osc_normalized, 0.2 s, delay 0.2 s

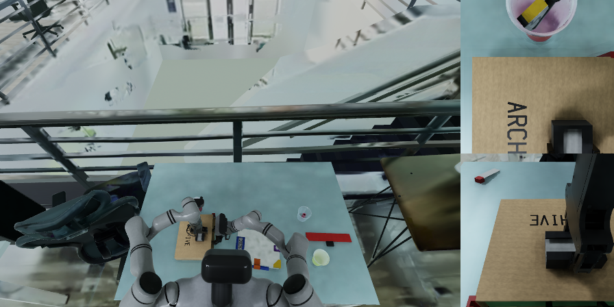R 313 84 31, 0 62 -78, 100 1 1, 58. L 313 153 68, -1 1 -100, 1 -100 -1, 44. Camera -72 -48 1233, 62 4 -78, 2 -100 -3

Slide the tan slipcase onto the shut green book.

[0.000, 0.000, 0.000, 0.000, 0.000, 0.000, -0.84, -0.001, -0.006, -0.001, 0.000, 0.000, 0.000, -0.81]
